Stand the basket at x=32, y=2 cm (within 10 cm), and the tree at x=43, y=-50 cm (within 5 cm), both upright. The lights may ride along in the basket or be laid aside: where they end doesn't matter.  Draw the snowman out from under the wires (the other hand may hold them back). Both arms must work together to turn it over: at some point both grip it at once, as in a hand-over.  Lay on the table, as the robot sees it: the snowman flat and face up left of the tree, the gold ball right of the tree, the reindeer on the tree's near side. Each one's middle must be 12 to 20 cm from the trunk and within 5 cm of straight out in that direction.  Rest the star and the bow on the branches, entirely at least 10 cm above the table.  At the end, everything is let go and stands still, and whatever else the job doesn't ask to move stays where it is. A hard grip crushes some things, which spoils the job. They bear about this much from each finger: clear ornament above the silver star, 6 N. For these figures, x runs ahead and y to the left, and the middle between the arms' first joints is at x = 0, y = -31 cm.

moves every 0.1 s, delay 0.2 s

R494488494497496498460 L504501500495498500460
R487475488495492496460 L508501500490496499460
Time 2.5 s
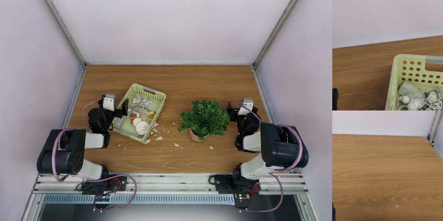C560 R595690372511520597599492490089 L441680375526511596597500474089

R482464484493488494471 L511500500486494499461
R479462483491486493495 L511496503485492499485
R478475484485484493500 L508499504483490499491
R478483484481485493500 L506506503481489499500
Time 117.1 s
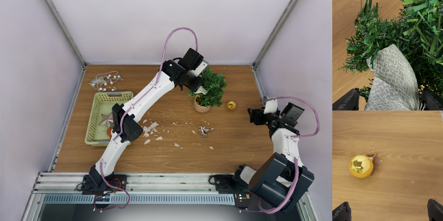C560 R609681358492559581600501509063 L535660384544576548573501432053

L506501505
L506501505
L505502504
L496483497503500497500
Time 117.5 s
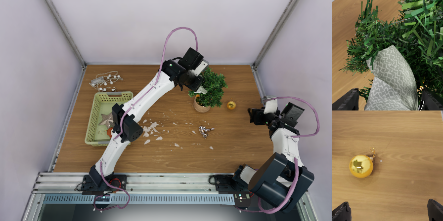C560 R609681358492559581600501509063 L536659384544576548573501432053

L487465490505500496500
L471456488504494496500
L457438488506488494500
L448440493505483494500
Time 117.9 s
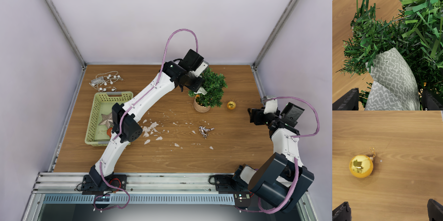C560 R609681358492559581600501509063 L536660384544576548573501432053

L443454498504480496500
L446472504502479498500
L443484508500478500500
L443485508499477500500
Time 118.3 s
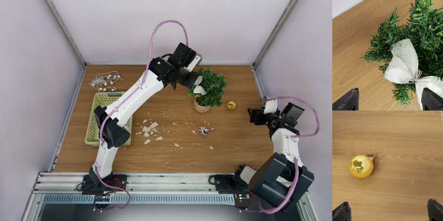C560 R609681358492559581600501509063 L525645380543571556580500440053

L445483505499479500500
L441483500499478500500
L437488495499477500500
L442493492499479501500
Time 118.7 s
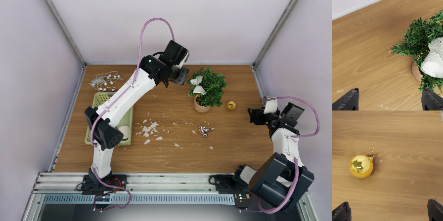C560 R609681358492559581600501509063 L513644383532571562590499456053

L444500489499478501500
L447505488500478501500
L448510487500478501500
L448510487501478500500
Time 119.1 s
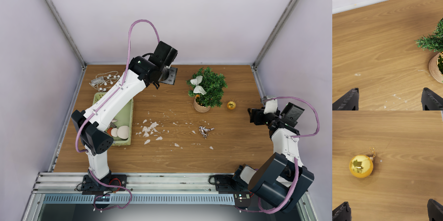C560 R609681358492559581600501509063 L500644380520573565596499472053

L449508489503477499500
L449510488503477499500
L449511487503477499500
L449512487503477499500
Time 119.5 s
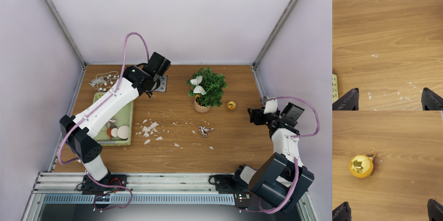C560 R609681358492559581600501509063 L488652375507576565599500489053

L450513487503477499500
L449513486503477500500
L449514486503477500500
L450515485502477500500
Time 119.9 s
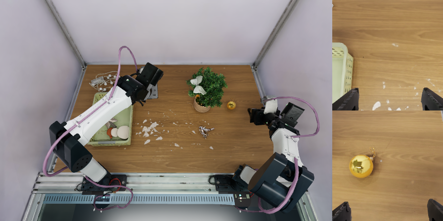C560 R609681358492559581600501509063 L477659370496576564600500507053

L449516484502477501500
L449517484502477501500
L449517483502477502500
L449518482502477502500
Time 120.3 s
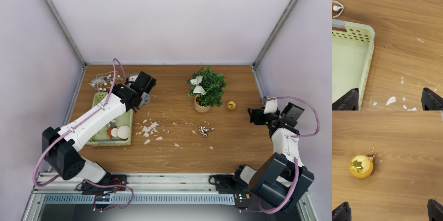C560 R609681358492559581600501509063 L465666365485577562597499525053

L450517482502477502500
L450518481501478502500
L449518481501478502500
L449519480501478503500
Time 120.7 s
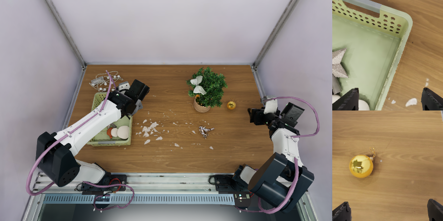C560 R609681358492559581600501509063 L454673360474578557591499542053

L451519480501478503500
L452521480500478503500
L454522482500479504500
L456521483500480504500
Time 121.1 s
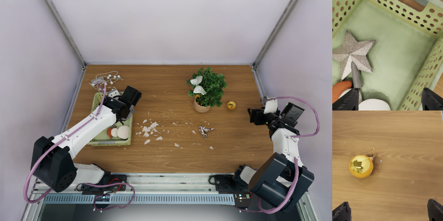C560 R609681358492559581600501509063 L442681355464578551581499558053

L466513486501485504500
L474513492501490504500
L480513495502494504500
L482515497501496504500
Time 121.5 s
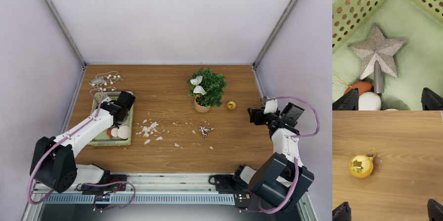C560 R609681358492559581600501509063 L433688351457579543571500570053

L483514497500497505500
L485511498500497505500
L486510497499498505500
L485511495497498505500
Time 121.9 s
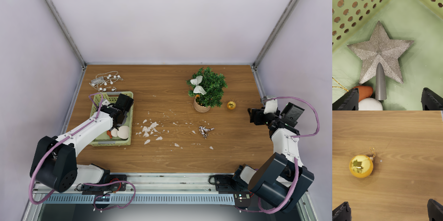C560 R609681358492559581600501509063 L431693351457578544569497572053

L484511495497499506500
L485511495497499506500
L486511494496499506500
L487508493496499506500
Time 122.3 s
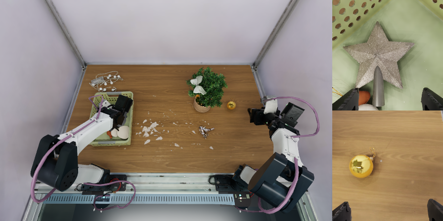C560 R609681358492559581600501509063 L430695352457578545568496573053

L487505493496499505500
L487504492496499505500
L487503491496499505500
L488503491496499505500
